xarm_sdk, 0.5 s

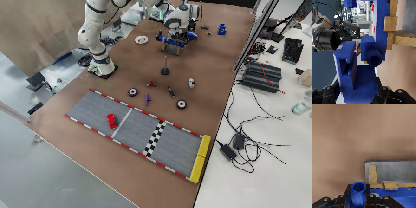R 487 -35 115, -2 27 -96, -100 -6 0, 29. L 507 112 139, 31 -95 -1, 0 1 -100, 61. Camera 846 -1128 869, -28 48 -83, 87 49 -2
right.set_servo_cartesian([487.1, -35.0, 115.2, 179.9, 15.7, -86.7])
right.set_gripper_position(281)
left.set_servo_cartesian([507.2, 112.4, 139.4, -90.8, 0.0, -161.8])
left.set_gripper_position(590)

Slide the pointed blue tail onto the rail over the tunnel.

right.set_servo_cartesian([483.8, -33.2, 112.2, 179.4, 15.5, -86.4])
right.set_gripper_position(1)
left.set_servo_cartesian([520.1, 103.5, 135.8, -89.5, 0.9, -161.1])
left.set_gripper_position(209)
